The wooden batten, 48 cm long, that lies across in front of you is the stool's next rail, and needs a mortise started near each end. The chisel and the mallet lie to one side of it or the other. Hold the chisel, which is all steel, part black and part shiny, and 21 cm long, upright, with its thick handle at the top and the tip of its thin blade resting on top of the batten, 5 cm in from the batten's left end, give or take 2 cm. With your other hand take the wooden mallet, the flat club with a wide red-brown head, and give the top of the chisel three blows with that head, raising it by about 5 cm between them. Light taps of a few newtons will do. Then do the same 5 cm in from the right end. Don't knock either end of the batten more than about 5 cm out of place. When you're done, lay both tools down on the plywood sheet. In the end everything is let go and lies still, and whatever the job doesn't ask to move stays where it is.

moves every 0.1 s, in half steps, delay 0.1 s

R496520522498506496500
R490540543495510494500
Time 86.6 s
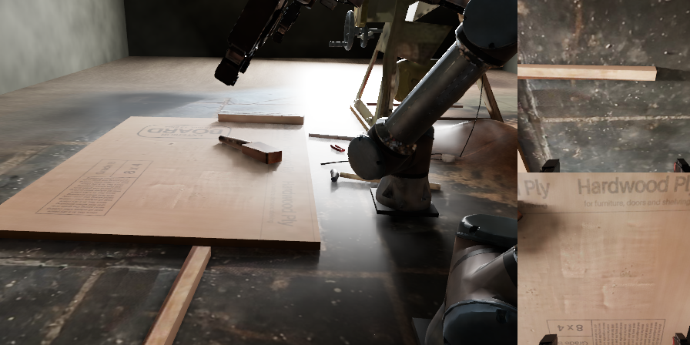C520 R508520564450587505491501400088 L487520387450586508488502401088

R482576583490520489500
R475606615487528484500
R472628640486534480500
R470642654485538479500
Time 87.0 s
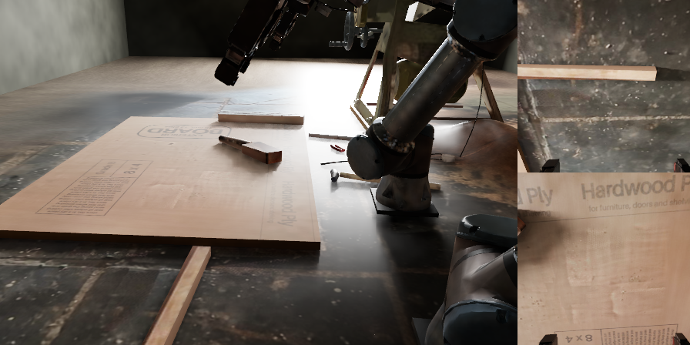C520 R506528572454589505484498401088 L487520387450586508488502401088

R469648661484540477500
R469652664484540477500
R467654665484540477500
R467654665484540477500
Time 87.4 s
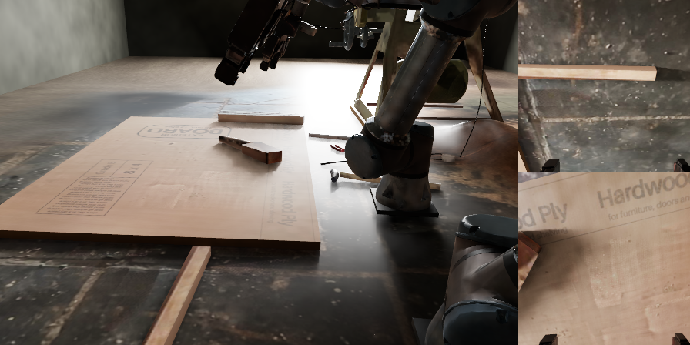C520 R502545591463593506468493405088 L487520387450586508488502401088

R467654665486540476482
R468654667486540476482
R466652667488540477482
R466652667488540477490
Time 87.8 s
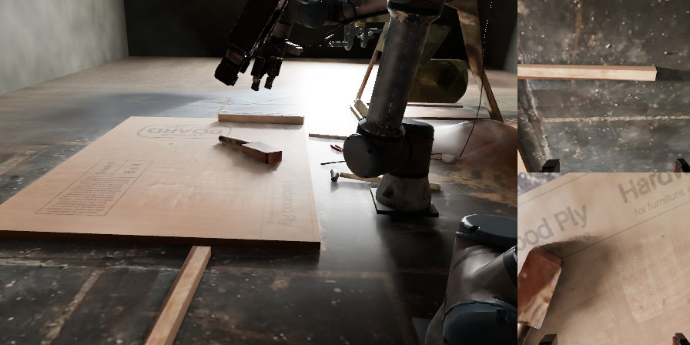C520 R498563610474596505452491413084 L487520387450586508488502401088

R466652667490540476490
R466652667490540476500
R468654667492540475500
R468654667492540475500
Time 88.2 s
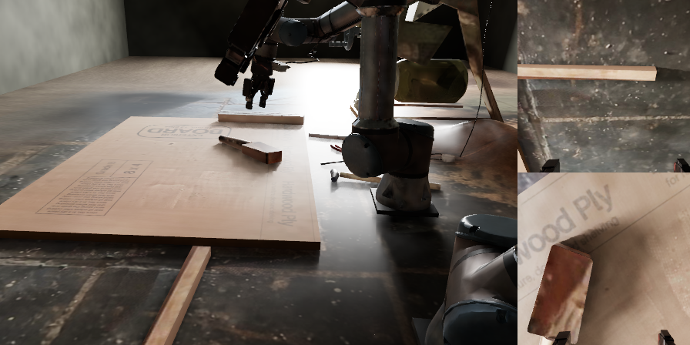C520 R494581630484599503438493422070 L487520387450586508488502401088

R469644655493536477500
R471632642494534479500
R476608617494528483500
R482588597495522485500
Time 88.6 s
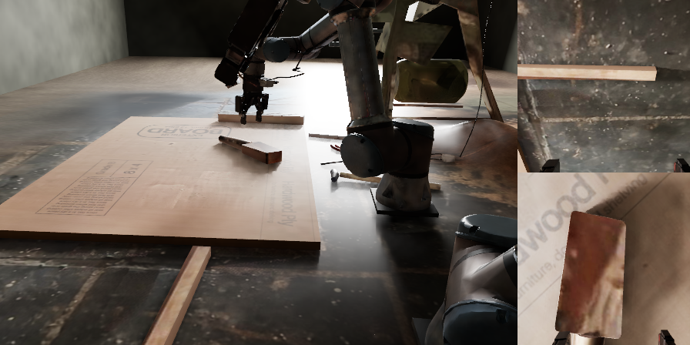C520 R490599649495600502426497433070 L487520387450586508488502401088

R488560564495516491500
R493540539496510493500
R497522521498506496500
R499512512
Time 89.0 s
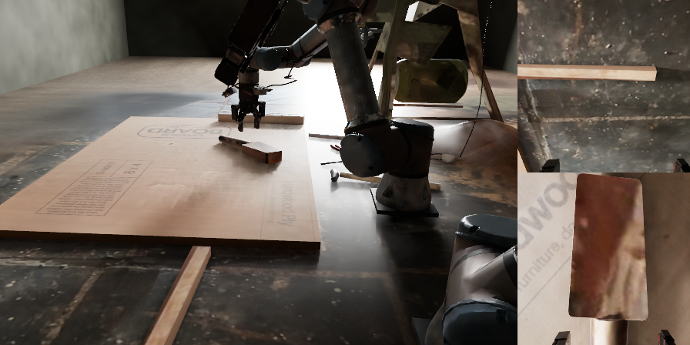C520 R488607658499600500421500439070 L487520387450586508488502401088

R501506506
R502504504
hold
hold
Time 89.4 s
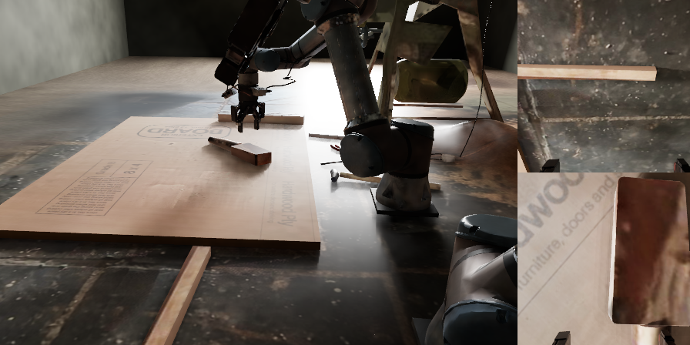C520 R488608659500600500420500439070 L487520387450586508488502401088

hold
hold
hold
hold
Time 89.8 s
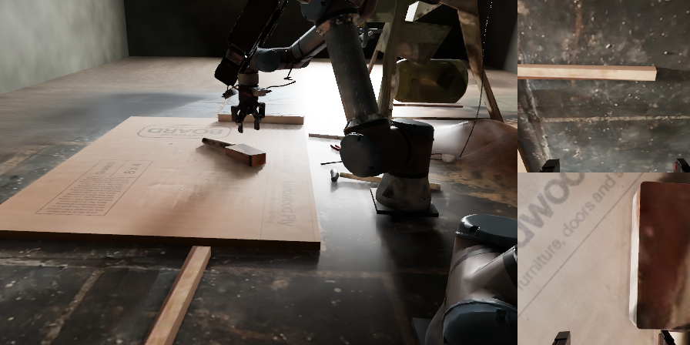C520 R488608659500600500420500440070 L487520387450586508488502401088

R479500493
R460500487
R435502477500496500500
R413504470
R407522466
R409540466
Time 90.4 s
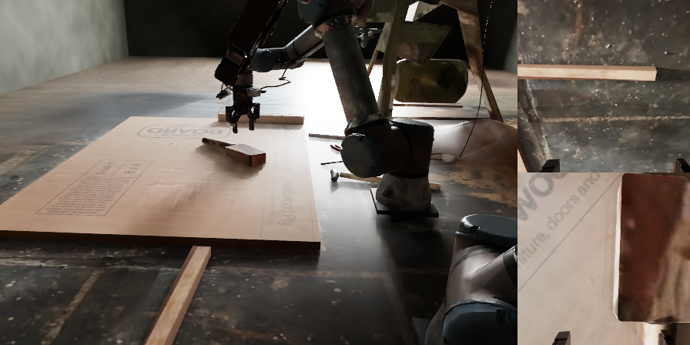C520 R482608657500600500421500439070 L487520387450586508488502401088

R432566472
R452586477
R474590484
R490588485
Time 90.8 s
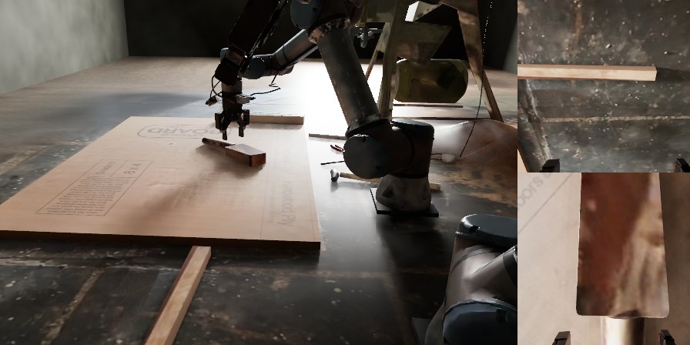C520 R473615654500600500421500438070 L487520387450586508488502401088

R499572485
R502554486
R502534490
R501520493
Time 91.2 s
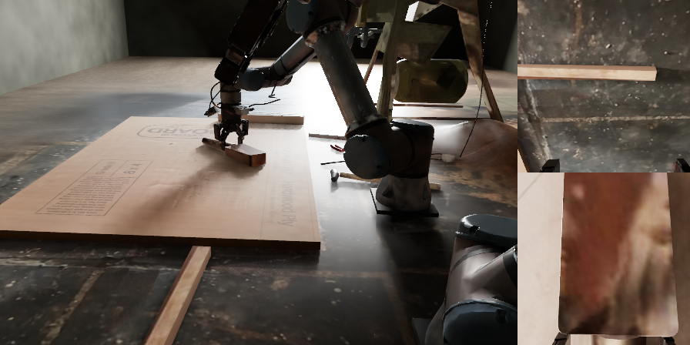C520 R473624653500600500421500438070 L487520387450586508488502401088

R500512496500498500460
R498506496500498500460
R498504496500498500460
R498502496
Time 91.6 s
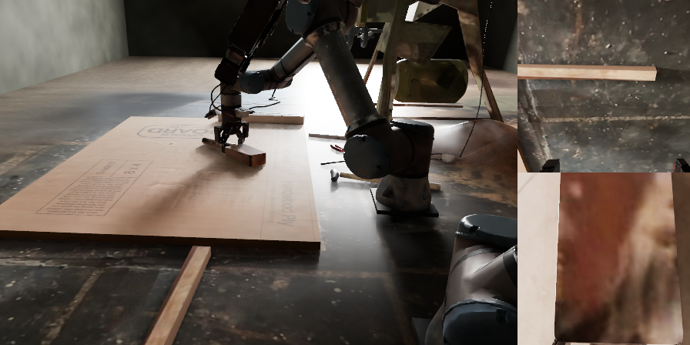C520 R473626652500600500421500438066 L487520387450586508488502401088

R498502496500498500460
R498502496500498500460
R498502496500498500460
R498502496500500500460
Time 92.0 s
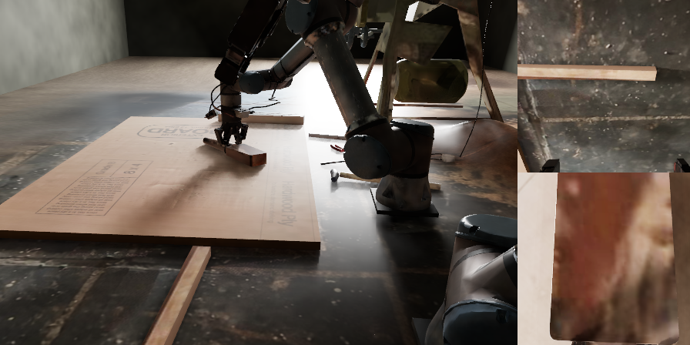C520 R473626652500600500421500438045 L487520387450586508488502401088

R498502496500500500460
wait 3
R500480496
R500460491
R501426479500482500490
R498394470501464502490
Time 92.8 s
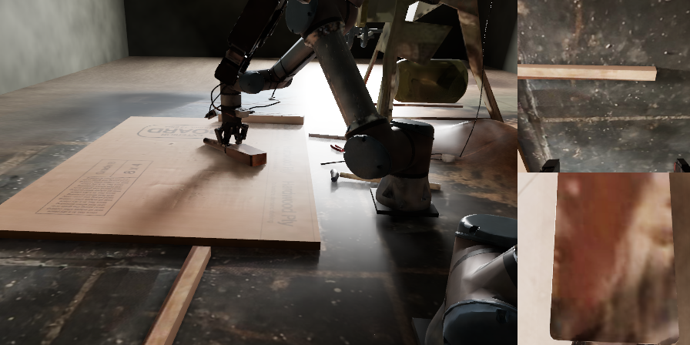C520 R473625652501600499421500438045 L487520387450586508488502401088

R500384437501438502490
R500384408501420502490
R502406376501406502490
R505428350500398500490
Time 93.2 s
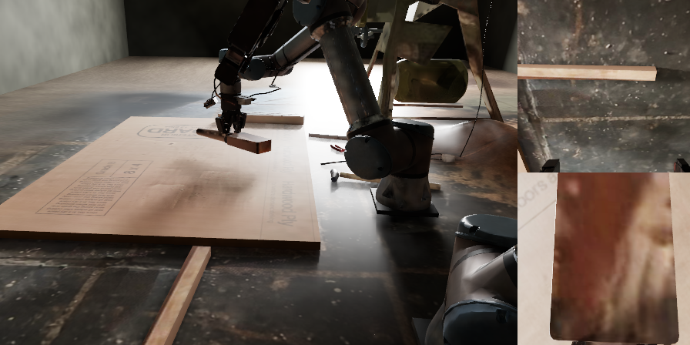C520 R473612646500600500436500423045 L487520387450586508488502401088

R506452335500394500490
R506470326500392500490
R506482322501392502490
R505488320501392502490
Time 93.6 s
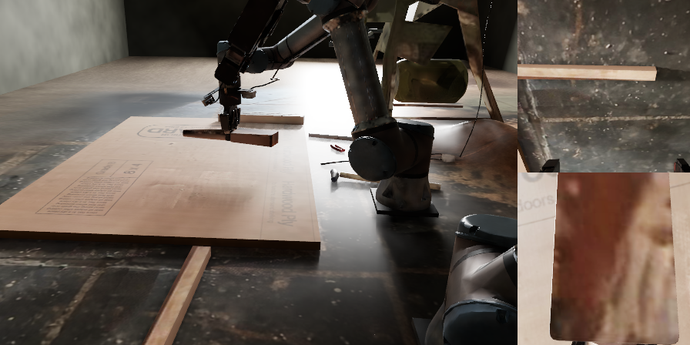C520 R474606627501600499475499403045 L487520387450586508488502401088

R505492320501392502490
R505494320501392502490
R505496320501392502490
R505496320501392502490
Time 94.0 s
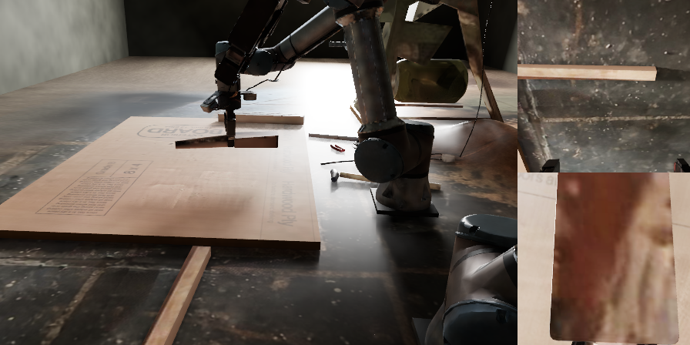C520 R474605605501600499520499402045 L487520387450586508488502401088

R505496320499392503490
R507496319499392503490
R507496319499392503490
R507496319499392503490
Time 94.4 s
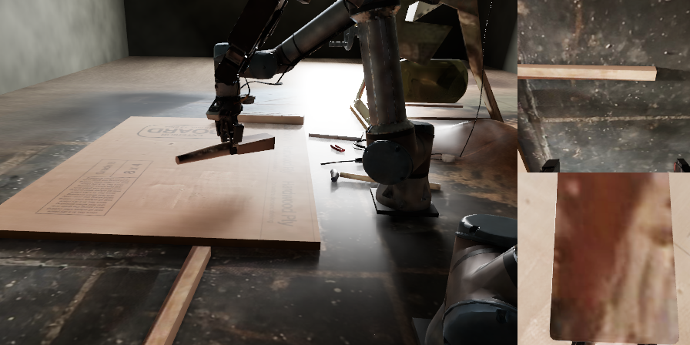C520 R475605584500600499560499420045 L487520387450586508488502401088

R507502319501392502490
R505506320501392502490
R506530326501392502490
R506550335501392502490
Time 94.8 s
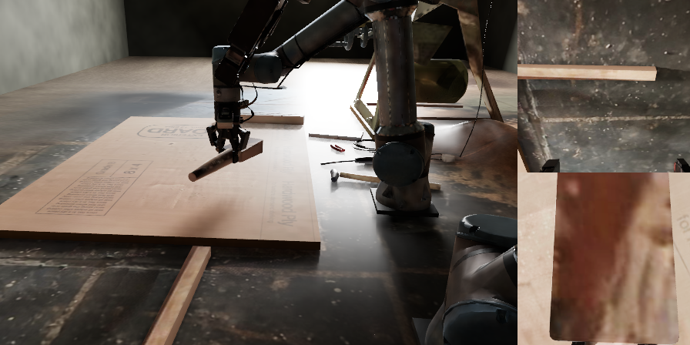C520 R476605562500600499589499455045 L487520387450586508488502401088

R506576365501408502490
R505596394503424501490
R504598428503448501490
R502594456503468501490
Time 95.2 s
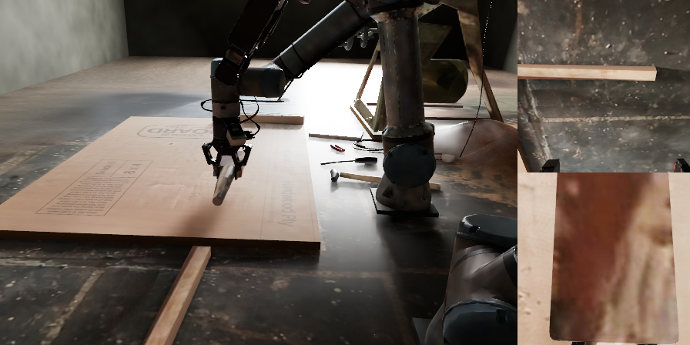C520 R476613545500600499600500492045 L487520387450586508488502401088

R503576474501484502490
R501560484500492500490
R500540491
R499524494
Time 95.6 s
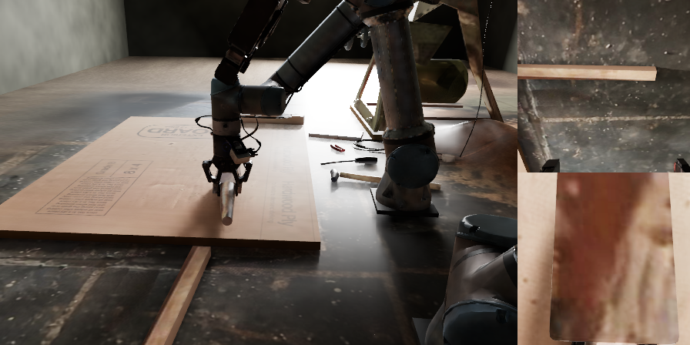C520 R477623541500600500600500502045 L487520387450586508488502401088

R498512496
R499506498
hold
hold
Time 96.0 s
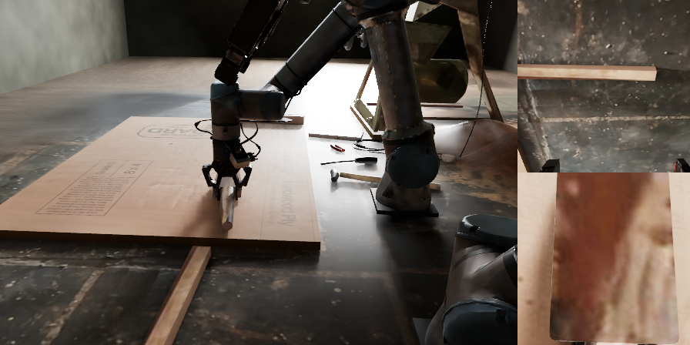C520 R477626541501600500600499502045 L487520387450586508488502401088

hold
R501498497500500500526 L498504510500502500500
R502498499500500500526 L497508520500504500500
R502498499500500500526 L496516540499510498500
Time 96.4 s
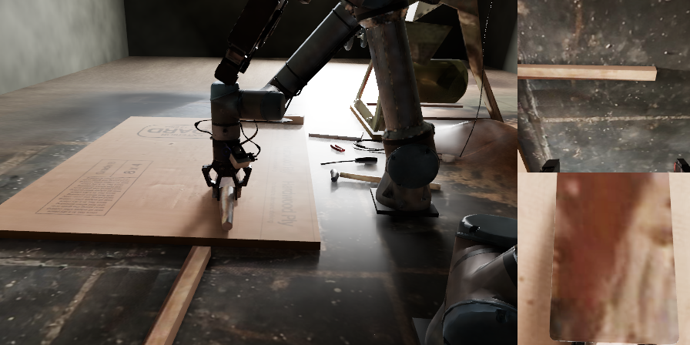C520 R476626541500600500600500503045 L487520387450586509487502401088

R502498499500500500526 L494524555499514498500
R502480499500500500526 L491534581496520497500
R502460499500500500513 L488544600496524497500
R502420499 L486552623496530497500
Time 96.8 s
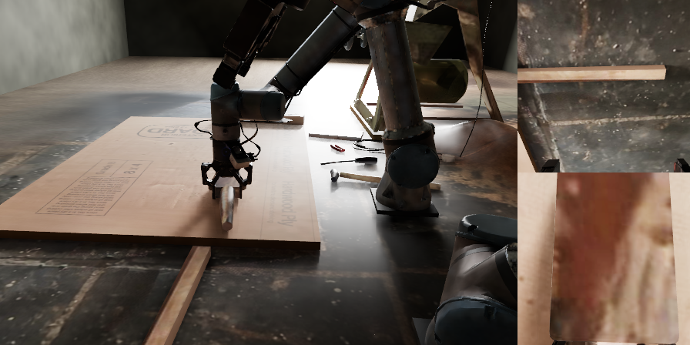C520 R477625541500600500600500503070 L487522394451586511482502402088

R500384500 L484560641496534497500
R506352512497510499500 L484564654496536496500
R515328526495520498500 L483568661496538496500
R538346570490532498500 L484570663496540496500
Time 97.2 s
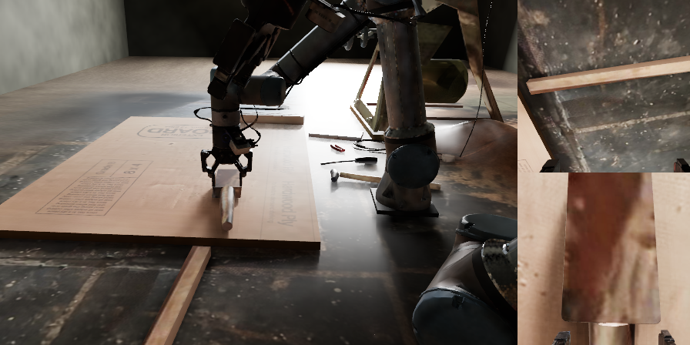C520 R477614541501600500600499502070 L485529410454587516469501405088

R559370612487542497500 L483570666496540496500
R577406647486548498500 L484570667496540496500
R588434670484552499500 L484570667496540497500
R596456685485554501500 L484570667496542497500
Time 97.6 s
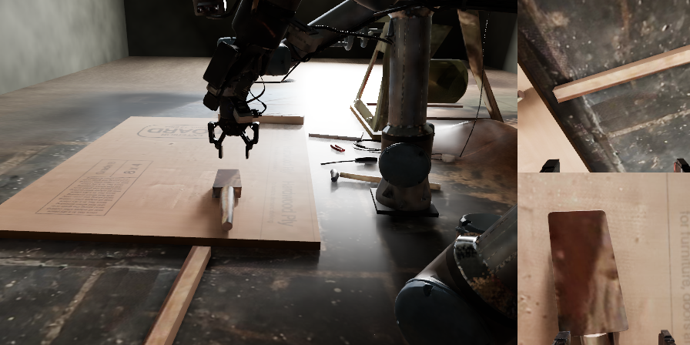C520 R482598552501600495599498486070 L483537429459588522454500411088

R600472689483554502500 L486572666496542497500
R602482693484556504500 L486572666496542497500
R602490693485556505500 L485574665496542497500
R606494693483556506500 L485574665496540497500
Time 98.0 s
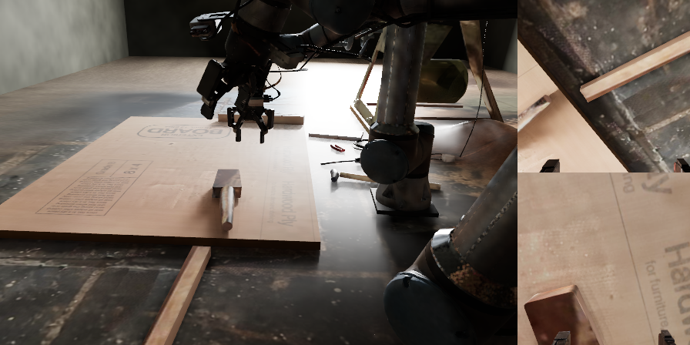C520 R493594575498599488593497464070 L481545449464589527439499421088

R610498691484556508500 L485572665499540498500
R618500685484556508500 L485574665499540498500
R625502681487556509500 L486576664499540498500
R635504674488556511500 L486578664499542498500
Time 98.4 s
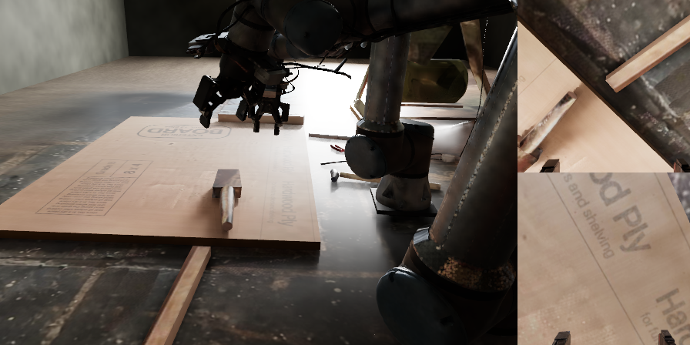C520 R506593599492598483583497444070 L479554469470590532427499432088

R643506667488556511500 L486580664497542499500
R655510655488556513500 L487584661497542499500
R664512643488556513500 L489586660497542499500
R678514625489556514489 L490590657499540498483
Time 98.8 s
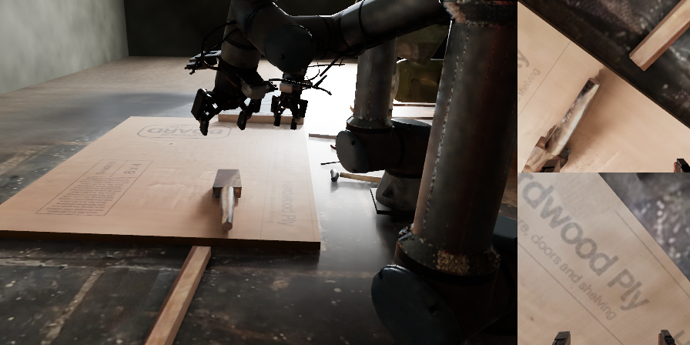C520 R522594620483597481568497426070 L477564488476590535416499446088

R688516611492556515489 L492592657499540498483
R697518589492558515489 L493598654499540498483
R704520572495558516490 L494600651499540498490
R708526556495558516494 L495606646499542498500
